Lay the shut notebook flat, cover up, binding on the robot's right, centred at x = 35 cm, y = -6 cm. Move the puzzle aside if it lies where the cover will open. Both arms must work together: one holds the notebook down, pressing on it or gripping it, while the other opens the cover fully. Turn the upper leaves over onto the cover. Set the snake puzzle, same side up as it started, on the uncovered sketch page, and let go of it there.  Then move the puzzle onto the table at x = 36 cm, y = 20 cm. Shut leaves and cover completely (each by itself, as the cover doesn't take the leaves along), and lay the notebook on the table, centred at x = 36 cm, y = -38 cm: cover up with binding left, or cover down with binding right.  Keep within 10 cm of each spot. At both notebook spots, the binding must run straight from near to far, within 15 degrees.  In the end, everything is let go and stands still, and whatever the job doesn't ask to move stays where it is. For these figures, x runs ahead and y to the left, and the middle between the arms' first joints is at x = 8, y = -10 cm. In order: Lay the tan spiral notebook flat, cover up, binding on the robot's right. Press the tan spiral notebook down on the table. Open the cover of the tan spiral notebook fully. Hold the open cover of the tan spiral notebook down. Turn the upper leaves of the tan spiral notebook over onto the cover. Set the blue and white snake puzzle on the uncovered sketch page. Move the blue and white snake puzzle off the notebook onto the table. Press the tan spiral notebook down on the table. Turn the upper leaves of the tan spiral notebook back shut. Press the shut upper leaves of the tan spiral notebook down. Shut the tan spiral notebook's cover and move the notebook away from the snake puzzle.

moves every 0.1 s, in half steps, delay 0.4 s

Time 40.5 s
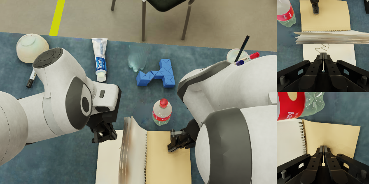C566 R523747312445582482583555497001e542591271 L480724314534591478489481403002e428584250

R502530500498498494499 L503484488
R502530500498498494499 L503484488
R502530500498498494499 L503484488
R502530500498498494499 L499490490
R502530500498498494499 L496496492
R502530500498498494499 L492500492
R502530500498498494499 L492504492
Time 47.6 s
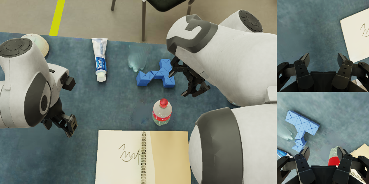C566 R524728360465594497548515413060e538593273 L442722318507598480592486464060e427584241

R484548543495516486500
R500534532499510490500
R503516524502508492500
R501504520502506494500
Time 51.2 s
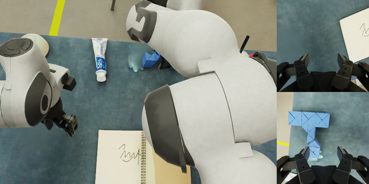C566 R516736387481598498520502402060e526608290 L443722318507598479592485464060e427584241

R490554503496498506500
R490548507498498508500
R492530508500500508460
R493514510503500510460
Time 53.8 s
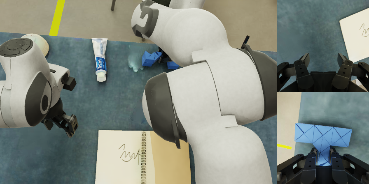C566 R517749393480598496520500402021e527618300 L443722318508597479592485464060e427584241

R498498496
R498498496
R498480496
R498460496
R483442479500490500490
R470426462500480500490
R442438429500462498490
R422454402500448496490
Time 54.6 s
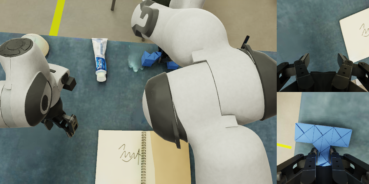C566 R517749393480598496520500402021e527617299 L443722318508597479592485464060e427584241

R409474381500440494490
R407484373500436494490
R417488368502434494490
R427488372504434494490
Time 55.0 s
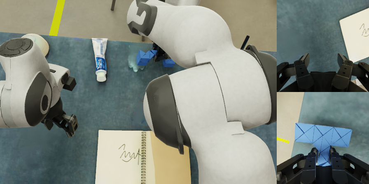C566 R509741388478597493534501406021e526613295 L443722318508597479592485464060e427584241

R445486369506432496490
R455486366508432496490
R470486359508430496490
R480486355508430496490
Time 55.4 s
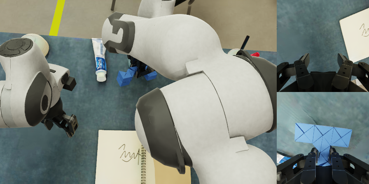C566 R492741370482597484563499423021e523607288 L443722318508597479592485464060e427584241

R496484352508432496490
R508484349508432498490
R518484349508434498490
R524482350510434499490
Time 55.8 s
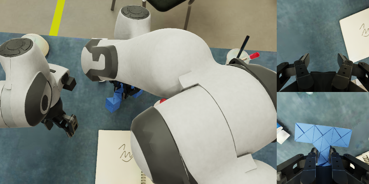C566 R483741349488597479586499450021e522601280 L443722318508597479592485464060e427584241

R526484354510436499490
R526484358510436499490
R522502393510452499490
R520520427510466499490
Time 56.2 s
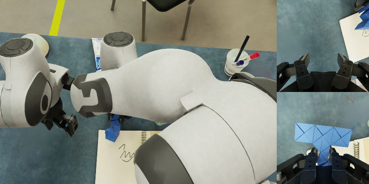C566 R481741327496597475598500482021e524595271 L443722318508597479592485464060e427584241

R516528465508482500490
R513532489508490500490
R508528506506494500490
R503530510506496500490
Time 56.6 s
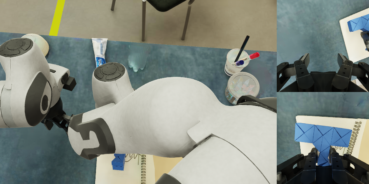C566 R483741308502597476600500508021e525591263 L443722318508597479592485464060e427584241

R501524512
R501518510
R501512510
R499508512
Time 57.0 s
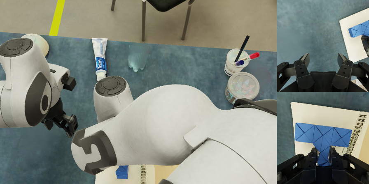C566 R485745305502597477599501512021e525591263 L443722318508597479592485464060e427584241

R499504512506500500539
R499502512506500500539
R499502512504500500538
R499502510504500498530
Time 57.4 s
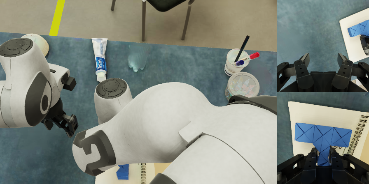C566 R485746305502597477599501512021e524591264 L443722318508597479592485464060e427584241

R499480510504500498521
R499460510504500498513
R513418511504500500495
R529382510504500502490
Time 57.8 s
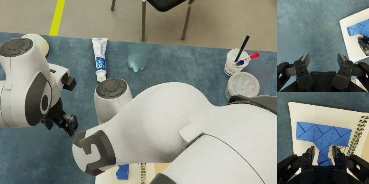C566 R485746305502597477599501512047e524591264 L443722318508597479592485464060e427584241

R577396516503504514493
R623426517503508524500
R659468513502512532500
R675498506500512534500
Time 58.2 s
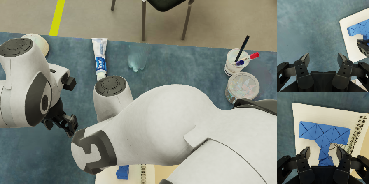C566 R484740306502597477599501512050e528589259 L443722318508597479592485464060e427584241

R671512505500512534500 L520506495500494502500
R661516509502512534500 L539512490498488504500
R653516514502512534500 L579522478498476508500
R649514514502512534500 L612534470499466512500
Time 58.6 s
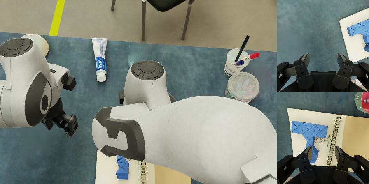C566 R502732310487596477598515508050e537585251 L443722318508598479592485464060e427584241

R625512513500508528500 L636544464499460516500
R601514512497506522500 L646552462499456518500
R559512515497504514500 L648554464499454516500
R529510514496502506500 L651554470499454514500
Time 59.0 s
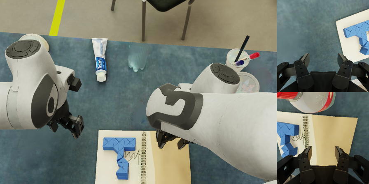C566 R527735311468592479594533502050e544585251 L451723315507597479595487472060e428584242

R509508512 L627548479499460510500
R502506508 L604542488498468508500
R502506506 L564534498498478504500
R502504506 L536526508500486502500
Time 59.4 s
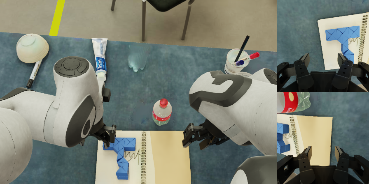C566 R539735312459589481591542499050e548585253 L472728308502598480600496493060e431584246

R502504506 L517520511500492502500
R502504506 L511516511
R502504506 L507514512
R502504506 L507514510
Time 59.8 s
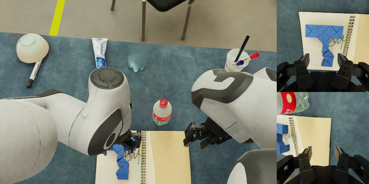C566 R539736312459589480591542499050e547586255 L484731305501598479600500505060e433585253

R502506506 L507514510
R502506504 L507514510
R502504502 L507514510
L507514510
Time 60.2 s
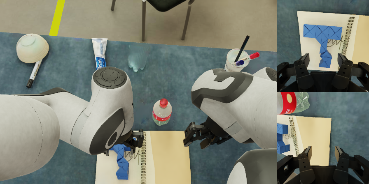C566 R539736312458589480591542499050e547586255 L484732305501598478600500506060e433586254

L507512510
L506512508
L504510506
L502506506
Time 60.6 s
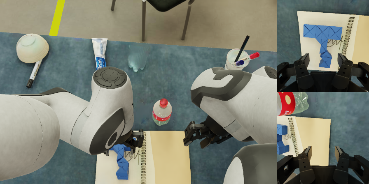C566 R539736312459589479591542499050e547586256 L484732305501598479600501506060e433586255

L500504506
L500504506
L500504506
L500504506
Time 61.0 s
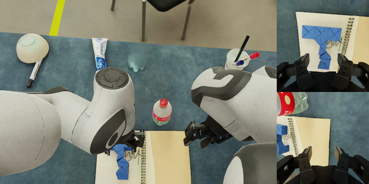C566 R539736312459589479591542499050e547586256 L485733305501598479600501507060e433586256

L500504506
L500504506
L500502504
hold
hold
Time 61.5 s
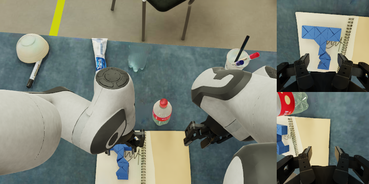C566 R539736312459589479591542499050e547586256 L485733306501598479600501507060e433586257

hold
hold
L498510494500504500500
L495520488500508500500
